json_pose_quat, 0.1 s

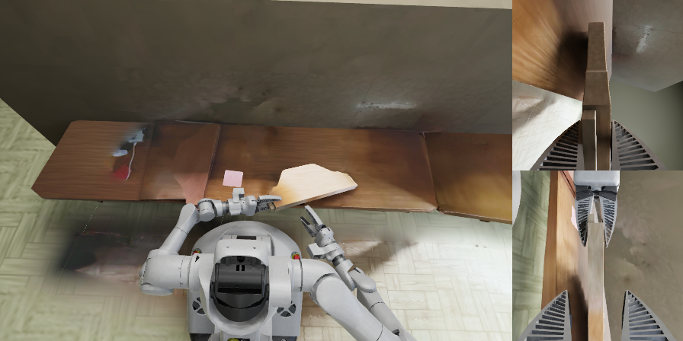R 319 -267 131, 86 46 -22, 30 -12 95, 76. L 376 -139 124, 21 -96 -20, 31 -13 94, 40. Camera -99 -22 1349, 46 -1 -89, 2 -100 2
{"right": {"position": [0.319, -0.267, 0.131], "rotation": [0.254, 0.481, 0.615, 0.572], "gripper": 0.076}, "left": {"position": [0.376, -0.139, 0.124], "rotation": [0.633, 0.751, 0.188, -0.020], "gripper": 0.040}}

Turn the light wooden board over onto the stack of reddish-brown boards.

{"right": {"position": [0.327, -0.264, 0.129], "rotation": [0.254, 0.480, 0.615, 0.571], "gripper": 0.078}, "left": {"gripper": 0.000}}
